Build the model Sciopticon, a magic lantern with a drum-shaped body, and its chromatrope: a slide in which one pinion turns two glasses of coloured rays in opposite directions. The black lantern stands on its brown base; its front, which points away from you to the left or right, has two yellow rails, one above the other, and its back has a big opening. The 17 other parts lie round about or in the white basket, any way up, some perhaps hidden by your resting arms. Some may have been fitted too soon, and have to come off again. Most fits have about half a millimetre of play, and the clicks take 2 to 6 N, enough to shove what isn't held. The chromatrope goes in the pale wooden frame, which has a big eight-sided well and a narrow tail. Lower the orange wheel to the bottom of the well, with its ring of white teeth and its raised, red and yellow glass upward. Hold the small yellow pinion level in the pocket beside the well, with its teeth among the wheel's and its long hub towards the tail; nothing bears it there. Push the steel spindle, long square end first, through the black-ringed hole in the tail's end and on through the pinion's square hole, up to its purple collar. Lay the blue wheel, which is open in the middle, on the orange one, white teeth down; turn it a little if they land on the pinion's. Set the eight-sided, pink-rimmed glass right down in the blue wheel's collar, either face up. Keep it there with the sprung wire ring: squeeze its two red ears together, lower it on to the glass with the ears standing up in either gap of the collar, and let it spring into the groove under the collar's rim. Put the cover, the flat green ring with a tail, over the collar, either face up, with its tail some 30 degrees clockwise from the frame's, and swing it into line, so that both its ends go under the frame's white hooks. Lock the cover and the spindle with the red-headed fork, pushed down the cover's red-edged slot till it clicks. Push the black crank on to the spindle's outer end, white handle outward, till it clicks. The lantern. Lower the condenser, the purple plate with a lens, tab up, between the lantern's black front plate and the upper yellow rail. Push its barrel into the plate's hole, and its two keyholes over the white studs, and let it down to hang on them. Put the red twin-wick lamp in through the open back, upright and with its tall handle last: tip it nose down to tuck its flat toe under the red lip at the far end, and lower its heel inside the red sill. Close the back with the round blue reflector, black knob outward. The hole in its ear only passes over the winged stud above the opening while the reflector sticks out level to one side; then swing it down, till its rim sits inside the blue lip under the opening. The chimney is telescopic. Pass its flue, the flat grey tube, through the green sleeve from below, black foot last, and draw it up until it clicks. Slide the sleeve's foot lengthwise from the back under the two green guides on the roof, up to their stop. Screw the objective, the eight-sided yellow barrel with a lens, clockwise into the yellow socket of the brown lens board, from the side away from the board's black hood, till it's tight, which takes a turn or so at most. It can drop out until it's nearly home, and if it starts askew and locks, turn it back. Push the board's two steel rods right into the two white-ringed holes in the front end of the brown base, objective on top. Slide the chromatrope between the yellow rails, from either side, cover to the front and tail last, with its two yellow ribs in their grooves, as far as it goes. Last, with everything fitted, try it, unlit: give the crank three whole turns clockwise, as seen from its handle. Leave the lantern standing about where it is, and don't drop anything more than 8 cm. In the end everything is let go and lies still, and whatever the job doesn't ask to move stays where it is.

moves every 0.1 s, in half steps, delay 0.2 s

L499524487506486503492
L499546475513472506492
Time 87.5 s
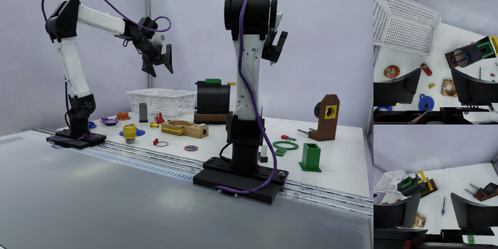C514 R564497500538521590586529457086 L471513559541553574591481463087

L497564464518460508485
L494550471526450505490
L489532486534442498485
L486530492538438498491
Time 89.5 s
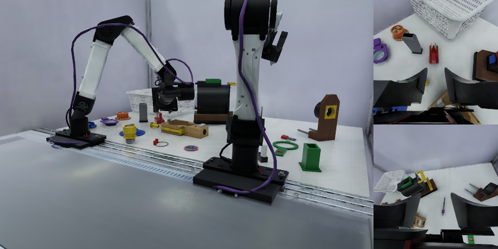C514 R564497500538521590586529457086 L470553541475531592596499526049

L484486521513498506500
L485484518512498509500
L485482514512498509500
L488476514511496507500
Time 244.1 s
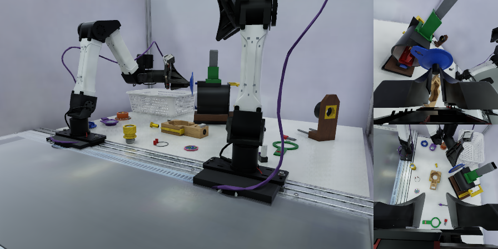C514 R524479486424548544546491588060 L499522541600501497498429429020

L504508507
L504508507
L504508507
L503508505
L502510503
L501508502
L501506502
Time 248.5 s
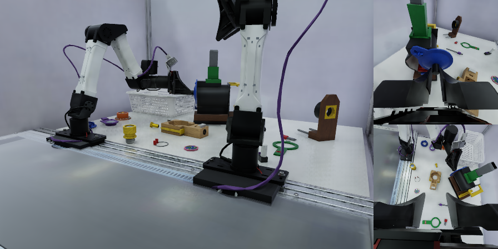C514 R524479486424548544546491588060 L503532545600501494494495400020

L498520524562494496490
L498518524562494496490
L496516525562494496490
L497514527562494496490
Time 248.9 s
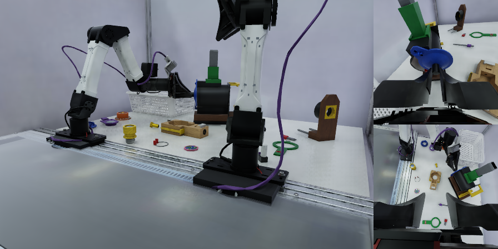C514 R524479486424548544546491588060 L503534547600500494494522403020

L498510520549494497490
L496508521546494496490
L496508521545494497490
L497508518540496497490
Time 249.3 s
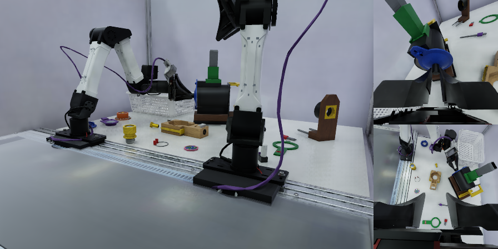C514 R524479486424548544546491588060 L504536550600500494495545411020

L495506519541496499490
L496506521543496498490
L497506518538498498490
L497504511527500498490
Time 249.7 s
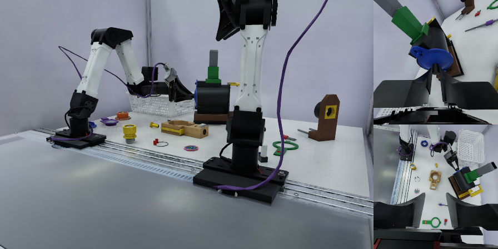C514 R524479486424548544546491588060 L504536552600500495497561421020

L497504506516500500490
L497502502509500499490
L497502502
L496504500
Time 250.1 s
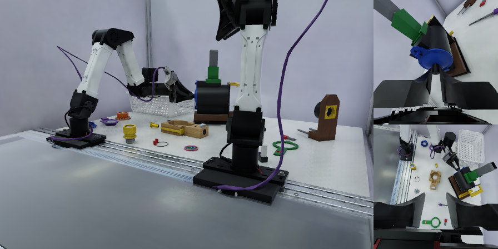C514 R524479486424548544546491588060 L504537553600499496498570428020

L497502499
hold
L497502499
L497502499
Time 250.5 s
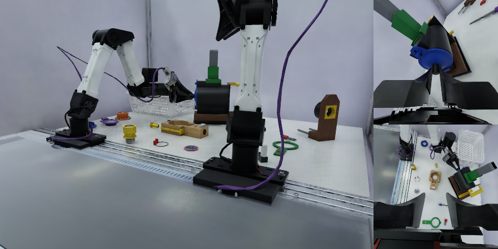C514 R524479486424548544546491588060 L504537553600499496498571430020

L497502499
L497502499
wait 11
L499502498498500501528
L499502498498500501528
L499502498498500501526
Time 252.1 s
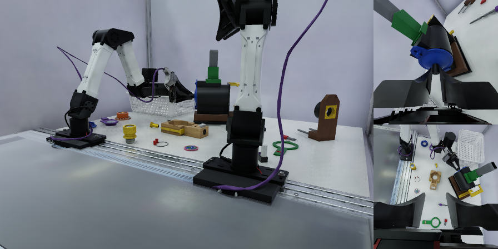C514 R524479486424548544546491588060 L504537554600499496498572430021

hold
hold
hold
hold
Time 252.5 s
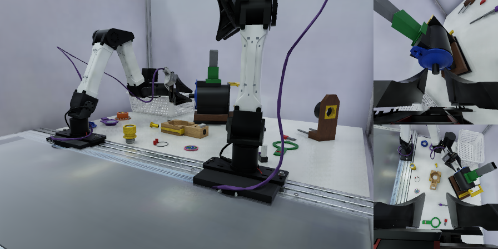C514 R524479486424548544546491588060 L504537553600499496498572430047

L473496502
L445490502
L430480507497496499500
L429456510500492496500
L448440514497482490500
L463444515488474488500
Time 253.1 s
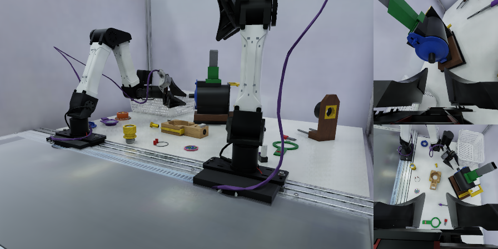C514 R524479486424548544546491588060 L495540555600502499498568427047

L468452521481464488507
L469460530476456486507
L464458533476450486507
L460456535476446484500
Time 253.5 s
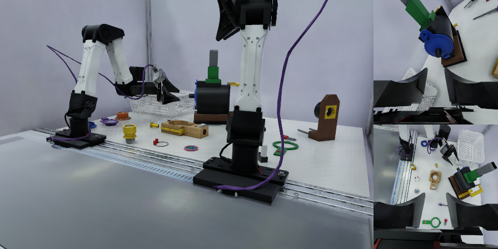C514 R524479486424548544546491588060 L489536556600500510508564423051

L458458532476446484505
L459462529476446484500
L459466524476446484505
L460472519475446485500
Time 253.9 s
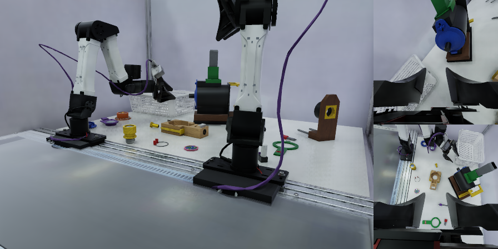C514 R524479486424548544546491588060 L483534559595499531526554420056

L458480516473446486505
L454486516470446485500
L448492514469446486505
L446496511469446486500
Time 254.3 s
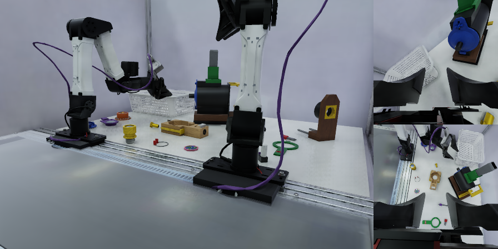C514 R524479486424548544546491588060 L476531562584499555550542425062

L446498507470446488505
L446500504470446488500
L443506501468446489505
L440510501468444489500
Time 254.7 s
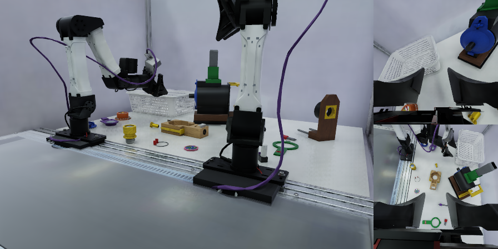C514 R524479486424548544546491588060 L469530563570503571567531433066

L437514496468444489505
L435518492468444489500
L434518490468444489505
L433518489468444489500
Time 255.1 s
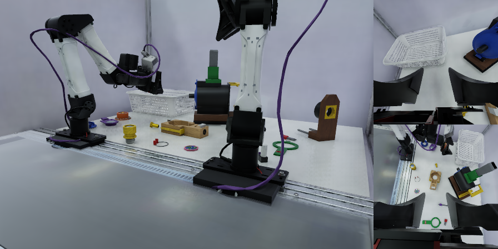C514 R524479486424548544546491588060 L461530563550511586584518449073

L434516486468444489506
L438510486470444488500
L440500485474444488505
L441494486476444486500
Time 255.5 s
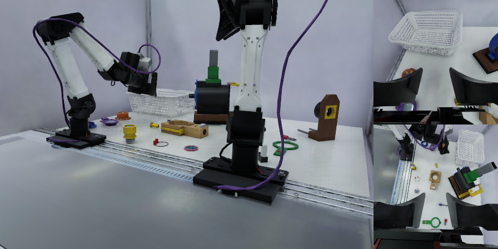C514 R524479486424548544546491588060 L451536560528525593595508469078

L439494483477444485505
L437496479477444488500
L434500474477444488500
L433502473477444488500
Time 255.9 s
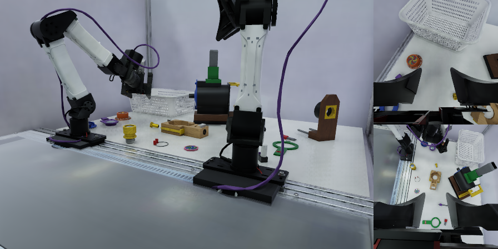C514 R524479486424548544546491588060 L443539558507538592600501492084

L428504468478444490500
L427504467478444490500
L421504465479442492500
L420504464479442492500
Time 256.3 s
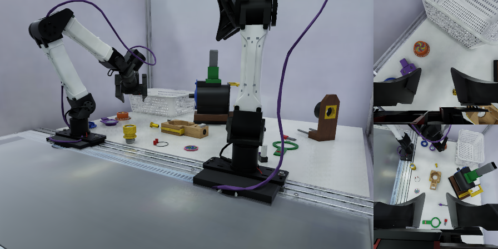C514 R524479486424548544546491588060 L436542554491549586599497512085

L419508457478442494500
L419512453476444495500
L422518455480448498500
L433518461481456500500
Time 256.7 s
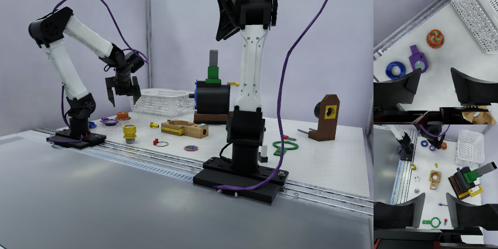C514 R524479486424548544546491588060 L424546547472563573592495539085

L447516466486464499500
L465508476488476500500
L477510488494486501500
L482514497495492503500
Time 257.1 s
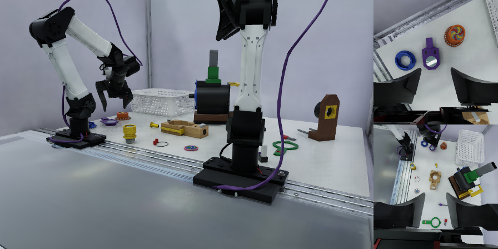C514 R524479486424548544546491588060 L415550542460569560582498557085

L482518501496494505500
L483520503498496504500
L486520504
L487516505
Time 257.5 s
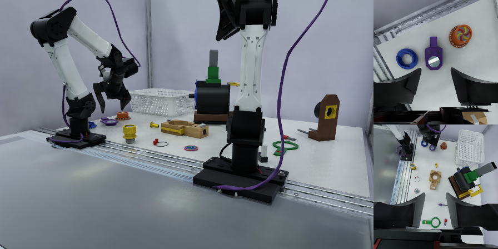C514 R524479486424548544546491588060 L413552541458571556579498562085

L488516507
L490514506
L491510505499500505500
L493504504499500505500
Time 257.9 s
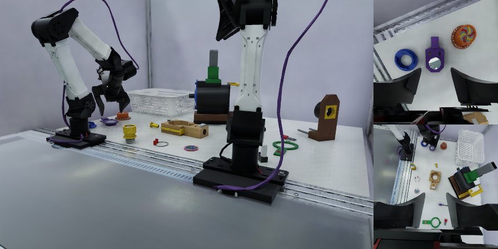C514 R524479486424548544546491588060 L411555542458572555578497563085

L494500501499500505500
L493498500499500505500
L493498500499500505500
L493498500499500505500
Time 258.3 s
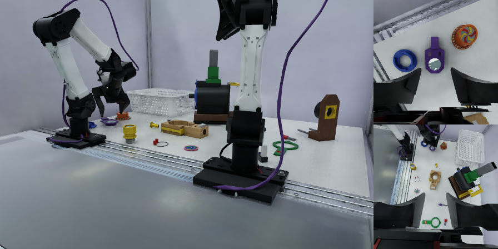C514 R524479486424548544546491588060 L411556542458572555577497563085

L493498500499500505500
L493498500499500505500
L494498501
L494496501
L496496500
L497494502
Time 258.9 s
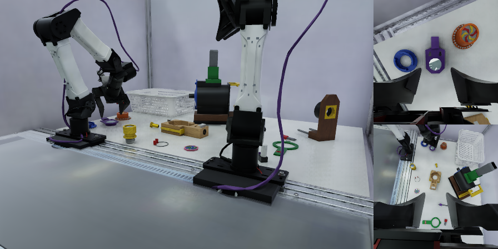C514 R524479486424548544546491588060 L411557542457572554578499563085

L497494502
L498496501
L500496500
L501496502
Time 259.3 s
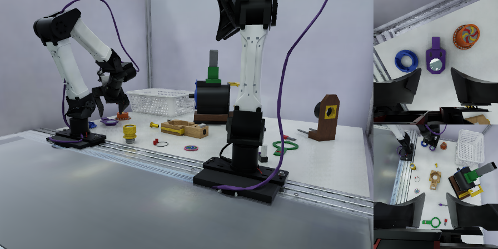C514 R524479486424548544546491588060 L410557542456572554578500563085

L501496502
L504496502
L505496504
L505496504
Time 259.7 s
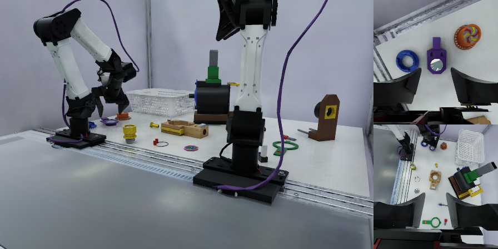C514 R524479486424548544546491588060 L410557542455571554578501563085

L503496505
L502498503
hold
hold
L500506504
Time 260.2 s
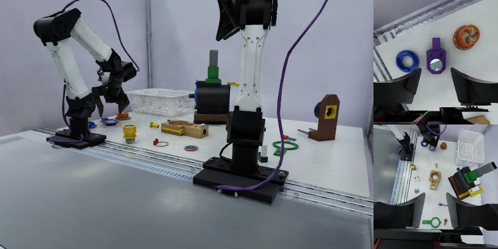C514 R524479486424548544546491588060 L410556542456571554578500563085

L497512506
L496518509501500502500
L493524511
L490530511
L487534510
L487538505
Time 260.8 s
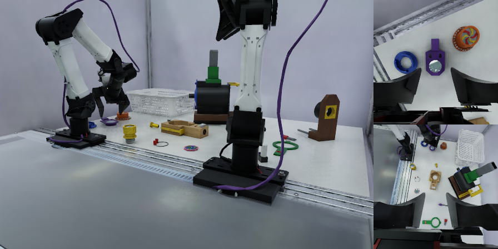C514 R524479486424548544546491588060 L410557544455571554577500563085

L487542501
L488538500
L490536499
L492536498
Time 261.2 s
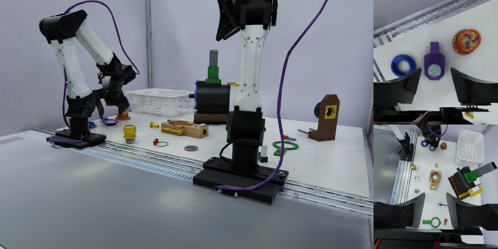C514 R524479486424548544546491588060 L409560546454570555577500564085

L492536498
L492536495
L493530492
L498526489496504498500
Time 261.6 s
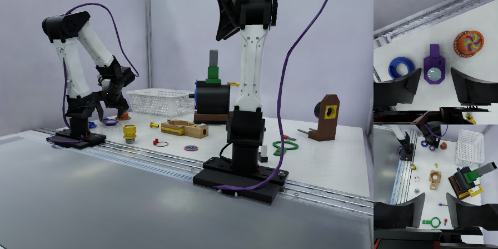C514 R524479486424548544546491588060 L408562548454569555577500564085

L499524487495504499500
L499524487495504499500
L498524485495504499500
L498522485495504499500
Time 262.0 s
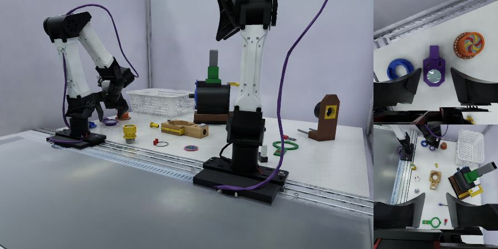C514 R524479486424548544546491588060 L407563549453569556577500564085

L499520487495502499500
L500512493
L502506499
hold
